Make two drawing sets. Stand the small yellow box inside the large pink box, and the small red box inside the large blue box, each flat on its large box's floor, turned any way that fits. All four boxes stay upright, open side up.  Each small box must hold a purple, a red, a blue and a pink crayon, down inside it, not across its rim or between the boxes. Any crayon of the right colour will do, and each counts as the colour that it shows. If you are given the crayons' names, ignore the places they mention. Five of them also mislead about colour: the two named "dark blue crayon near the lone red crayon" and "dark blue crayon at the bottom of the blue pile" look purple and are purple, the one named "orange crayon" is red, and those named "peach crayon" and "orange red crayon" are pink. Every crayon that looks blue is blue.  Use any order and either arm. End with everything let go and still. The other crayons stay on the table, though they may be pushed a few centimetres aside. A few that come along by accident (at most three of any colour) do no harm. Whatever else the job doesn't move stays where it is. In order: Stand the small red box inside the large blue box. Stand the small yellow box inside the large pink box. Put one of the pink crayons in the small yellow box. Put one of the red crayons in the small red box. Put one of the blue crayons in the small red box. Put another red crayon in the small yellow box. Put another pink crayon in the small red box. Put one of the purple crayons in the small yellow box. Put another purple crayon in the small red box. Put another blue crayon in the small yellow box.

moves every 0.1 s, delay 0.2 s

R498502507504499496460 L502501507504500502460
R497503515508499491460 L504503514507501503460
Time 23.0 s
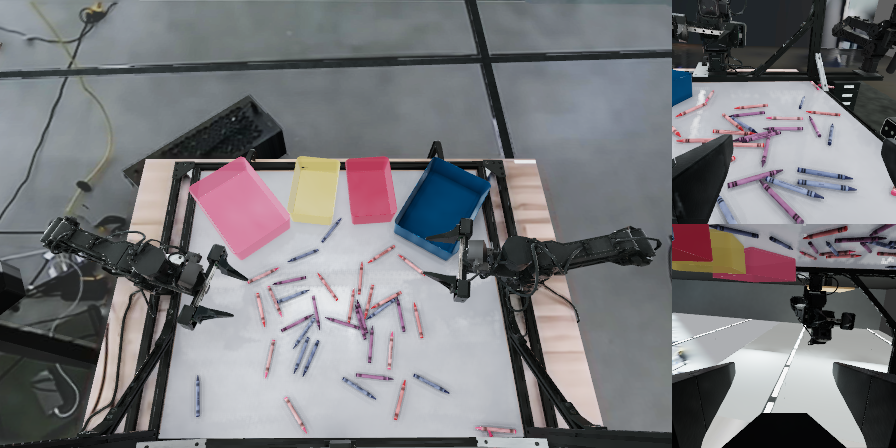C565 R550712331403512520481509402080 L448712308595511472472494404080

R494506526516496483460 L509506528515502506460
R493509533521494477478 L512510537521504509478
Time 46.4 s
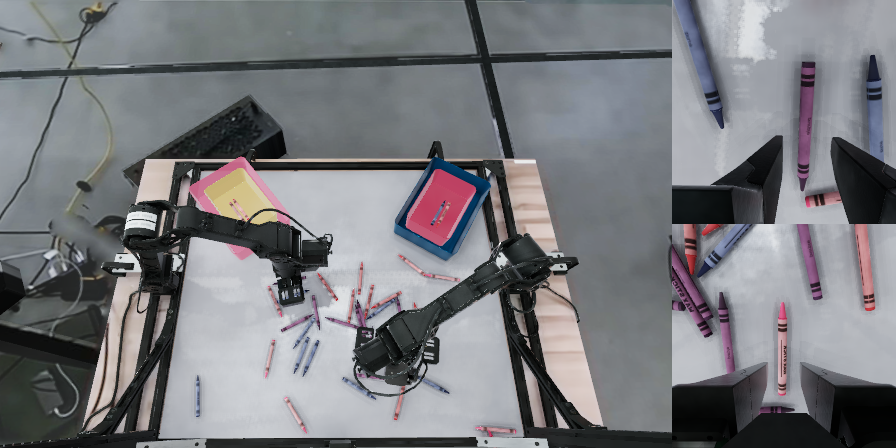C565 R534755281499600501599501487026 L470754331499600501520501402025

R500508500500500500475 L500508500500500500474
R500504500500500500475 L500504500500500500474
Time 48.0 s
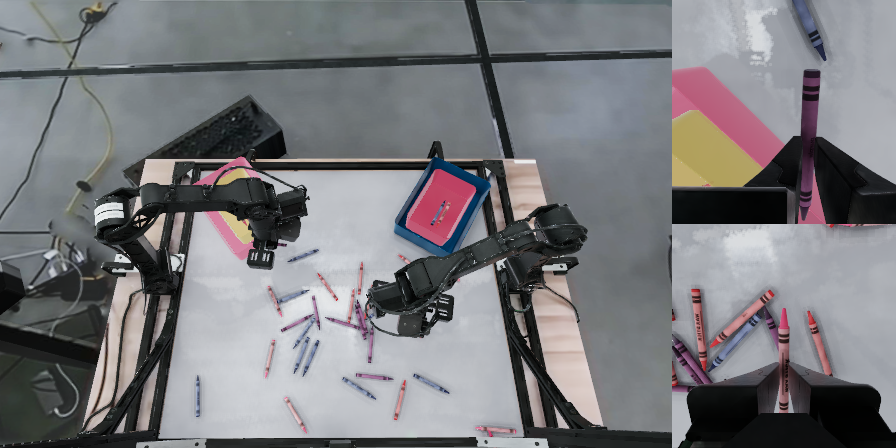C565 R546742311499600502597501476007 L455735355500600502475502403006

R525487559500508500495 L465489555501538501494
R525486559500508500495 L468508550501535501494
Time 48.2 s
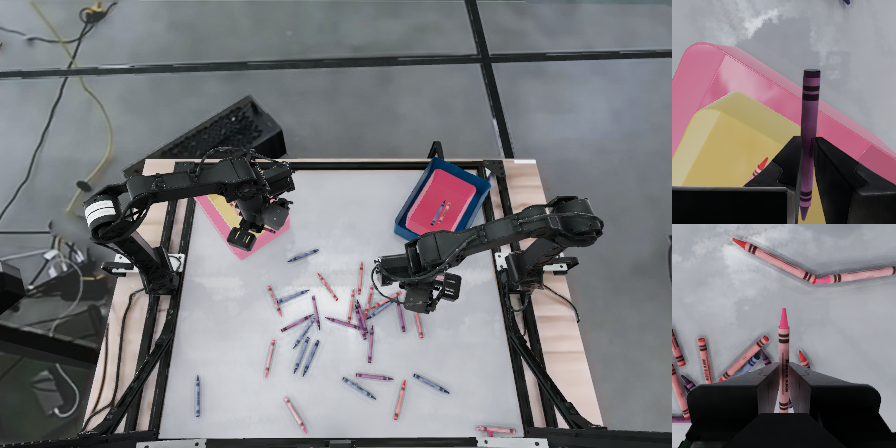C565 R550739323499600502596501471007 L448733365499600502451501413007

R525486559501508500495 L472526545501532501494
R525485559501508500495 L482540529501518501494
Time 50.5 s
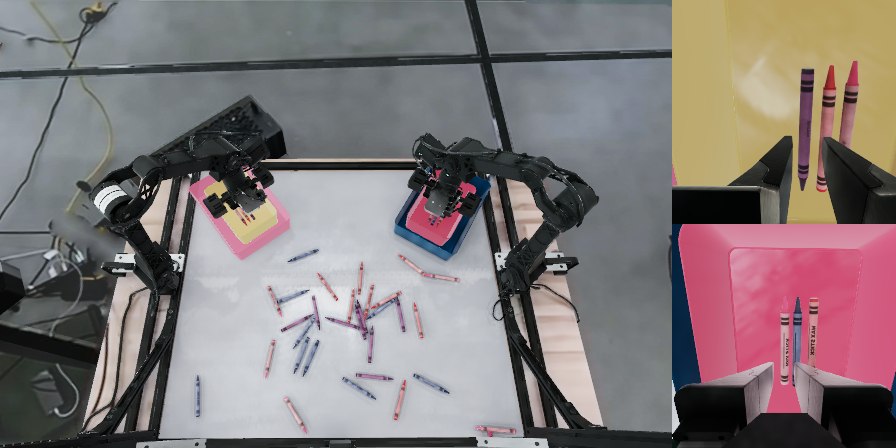C565 R571742375499600502586501449020 L439743382500600502420501440019

R471488445500494500500 L531485473499470499500
R468504441500492500500 L529496475499463499500
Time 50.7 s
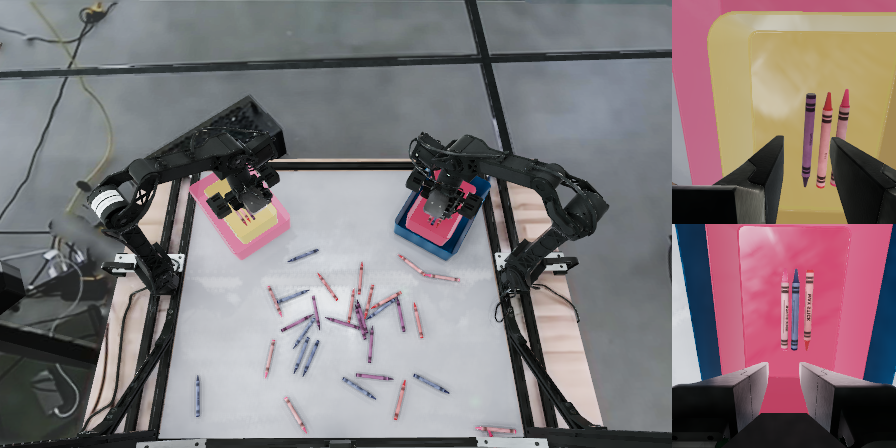C565 R566734366500600501587501451026 L445736376500600502423502436025

R468509442499492500500 L528499477499464499500
R469511442499491501500 L527502478499465499500
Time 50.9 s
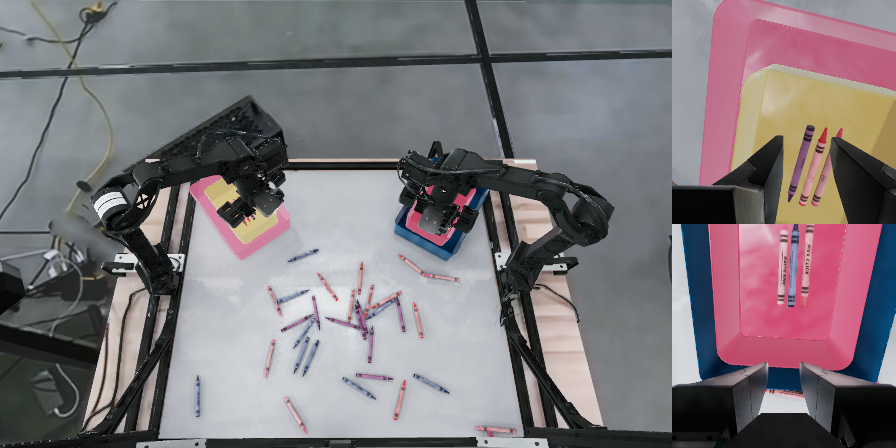C565 R559735354499600501590501456026 L451735371500600502444502417025

R468511442500491501500 L527502478499465499500
R468511442500491500500 L526503478498464500500
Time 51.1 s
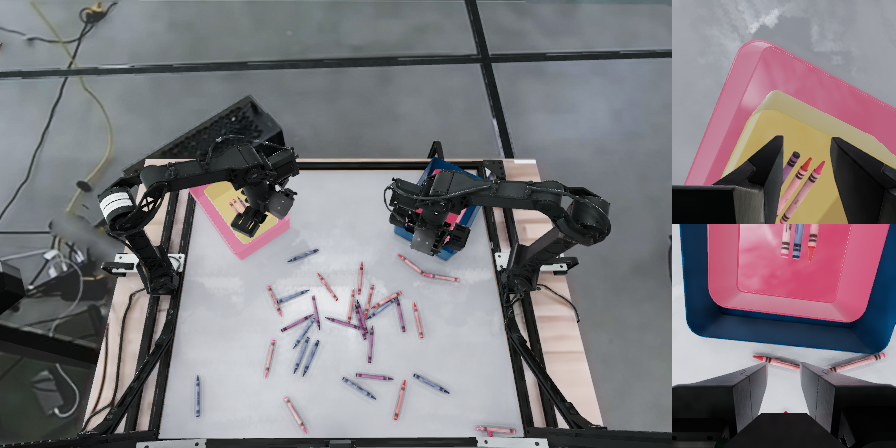C565 R553737343499600501592501461026 L457735367499600502466502406025

R468510442500490500500 L526503478498464500500
R468509442500490500500 L528506477499464499500
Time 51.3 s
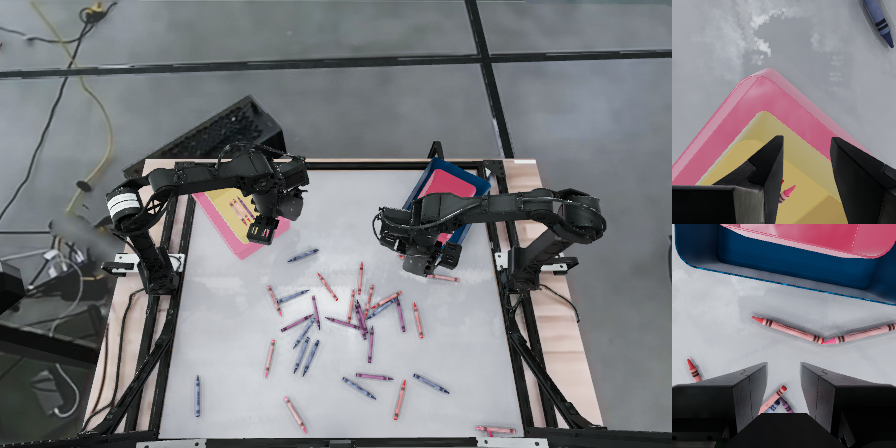C565 R547739331499600501595501468026 L462736363499600502490502401025

R468510442500491500500 L530509475499464499500
R467509442500491501500 L529518476499476500500
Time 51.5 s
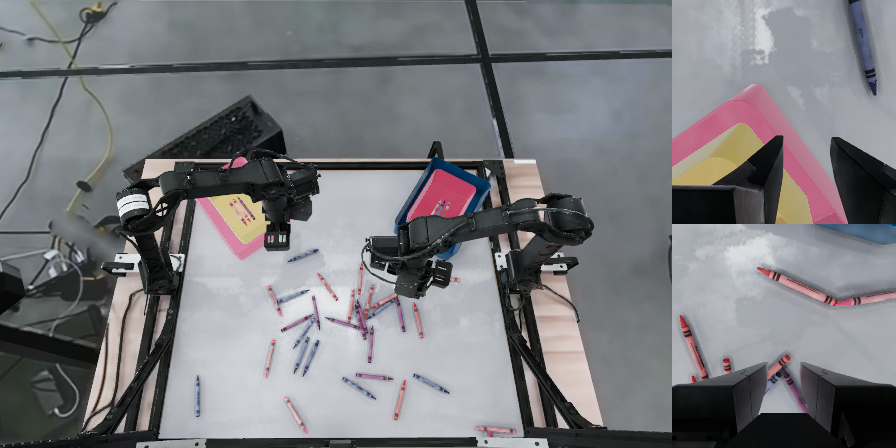C565 R539742316499600501597501476026 L469738357499600501521501402025

R467509442500491501500 L528525478499488500500
R471510448500492500500 L518529486500497500500
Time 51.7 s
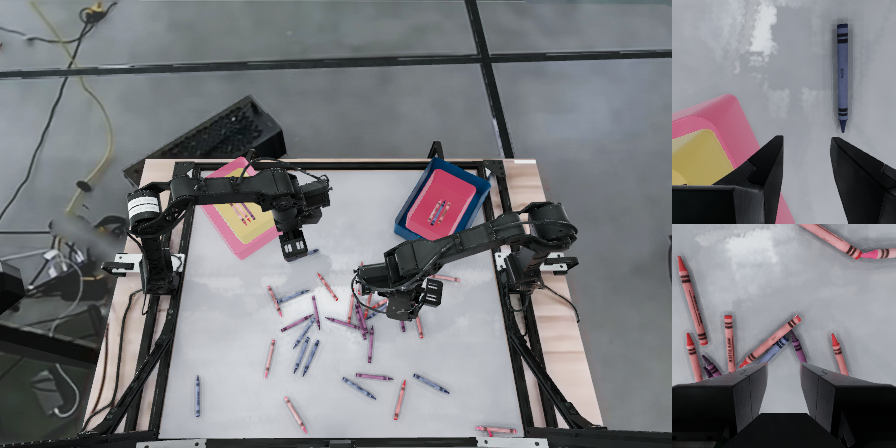C565 R533744305499600501598501482026 L474742352498600501536501407025

R475510453500494500500 L510529492
R480511465500496500500 L504517498
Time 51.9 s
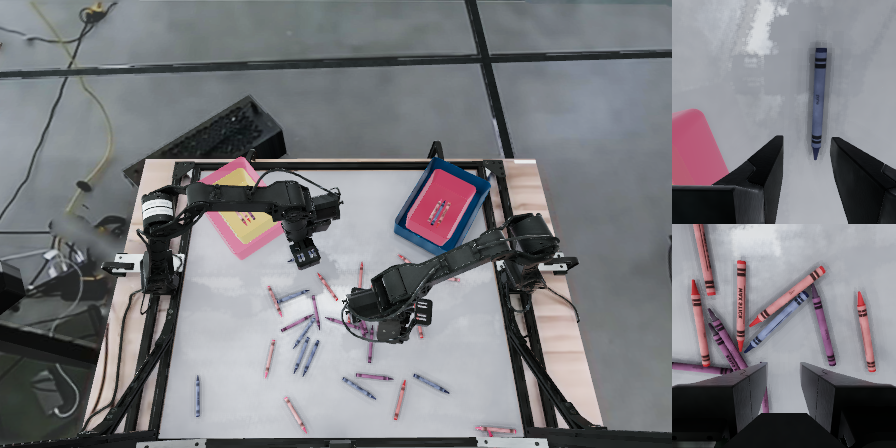C565 R528746296498600501599502487026 L478746350498600501537501407025

R484512473 L501505499
R492508486
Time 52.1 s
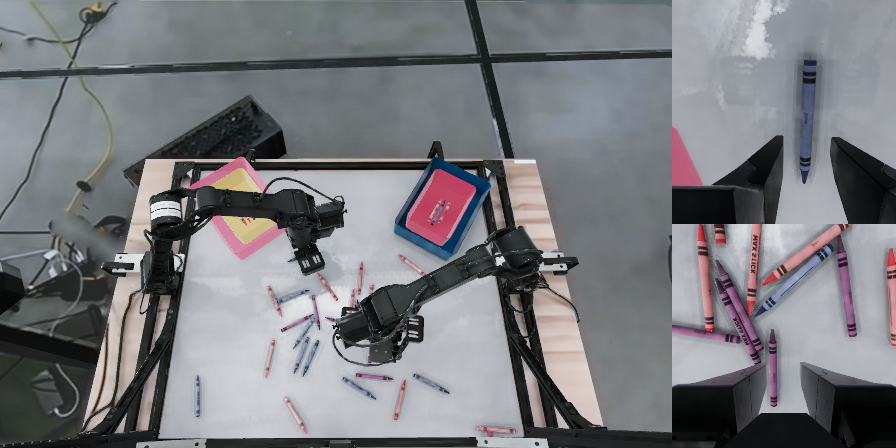C565 R524749289499600501599501490026 L479751349498600501537501407025

R497502495
hold
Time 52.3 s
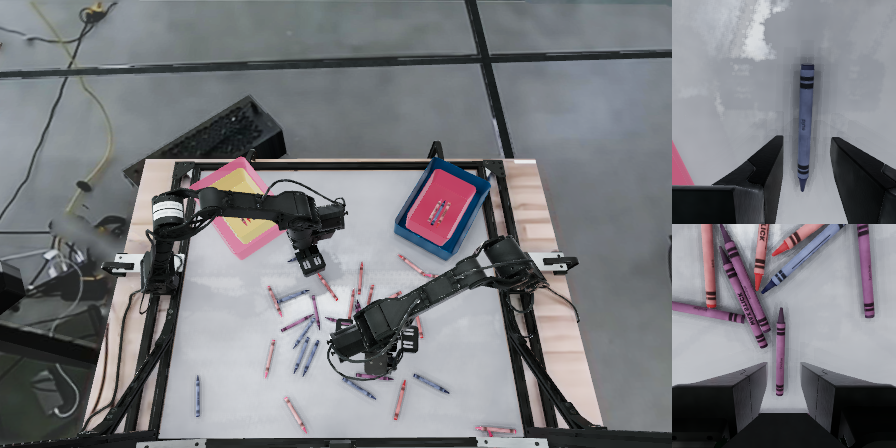C565 R522751285499600501600501491026 L478751349498600501537501407025

hold
hold
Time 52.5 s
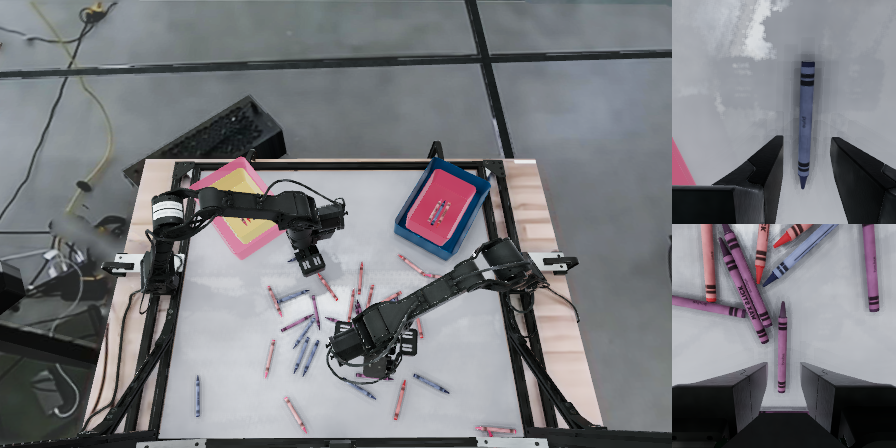C565 R522751286499600501600501490026 L478751349498600501537501407025

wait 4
R499508500 L500510500
R500518500 L500519500
R500520501 L500519500
R500515500 L500516500
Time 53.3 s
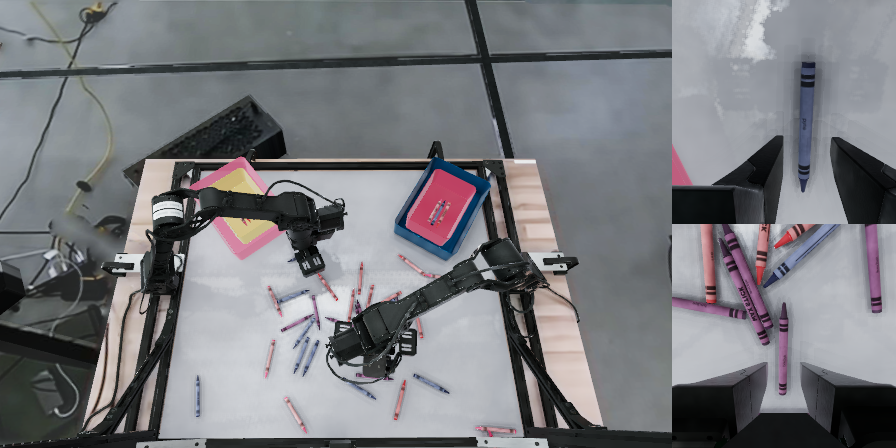C565 R522755286499600501600501490026 L478755349498600501537501407025

R500508500500500500474 L500509500500499500475
R500504500500500500474 L500504500500499500475
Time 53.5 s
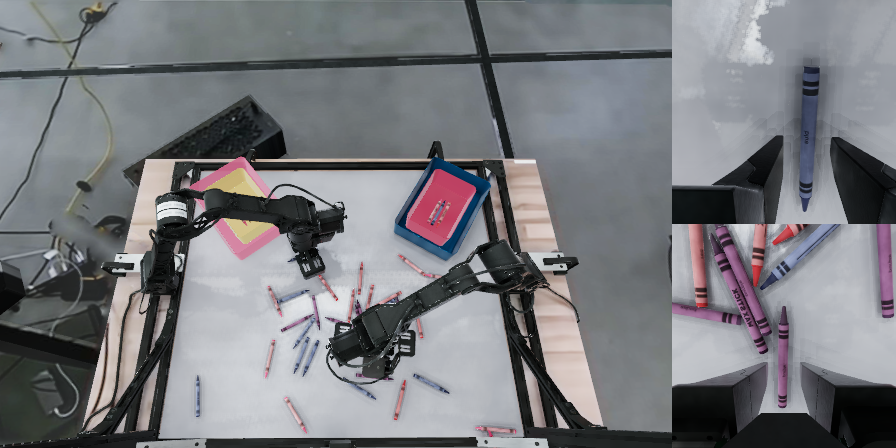C565 R522757286499600501599501490026 L478757349498600501537501407025

R500501500500499500486 L499502501500500500487
R501501500500499500495 L499501501500500500495
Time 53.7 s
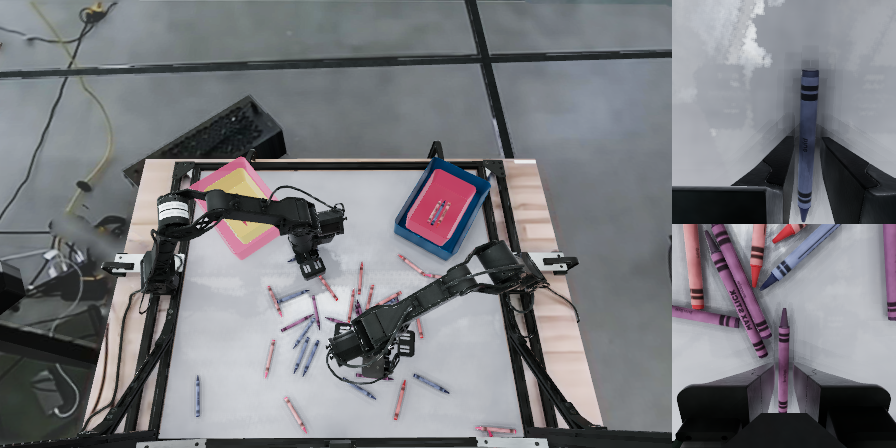C565 R522758286499600501600501490007 L478758349499600501538501407006

R501501500500500500495 L500501500500500500495
R501501500500500500495 L499501500500500500495
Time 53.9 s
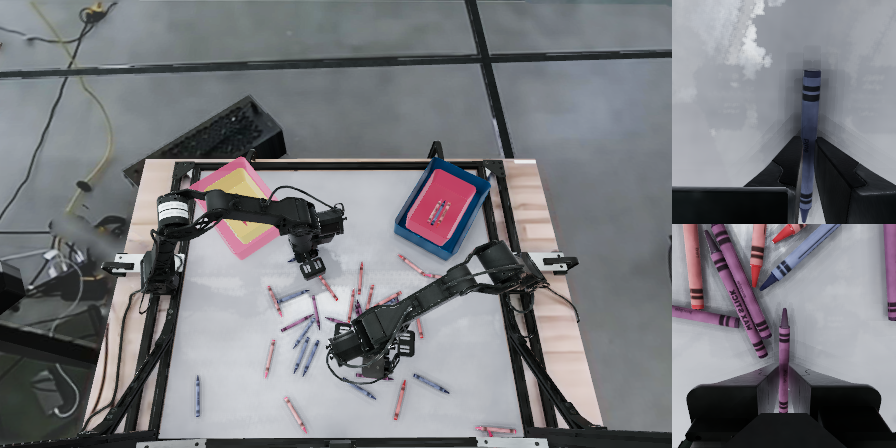C565 R522758286499600501600501491007 L478758349499600500538501408006

hold
hold
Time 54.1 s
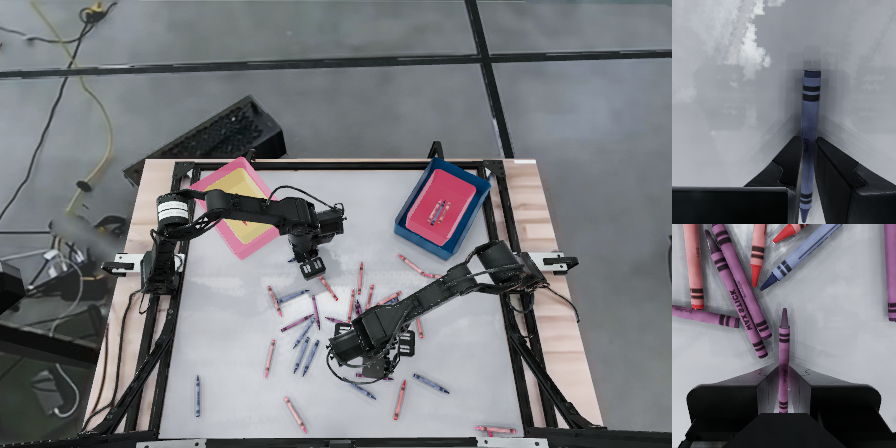C565 R522758286498600501600502491007 L478758349499600500538501408006

hold
hold
